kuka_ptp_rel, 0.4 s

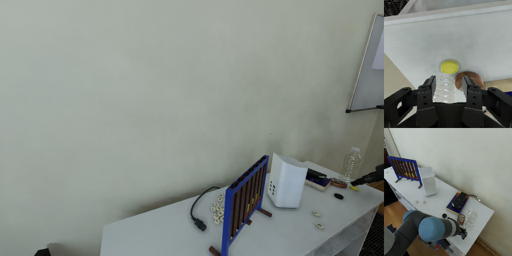R joints -254 -40 119 -184 -55 -245, 417 -451 43, 60 -4 -80, 7 100 -1, 42. Camera 111 525 503, 90 -34 -28, -36 -93 0

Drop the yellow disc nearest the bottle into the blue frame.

PTP_REL {A1 0.37, A2 1.78, A3 -0.98, A4 -1.03, A5 -0.15, A6 0.54}
GRIP(41.5)
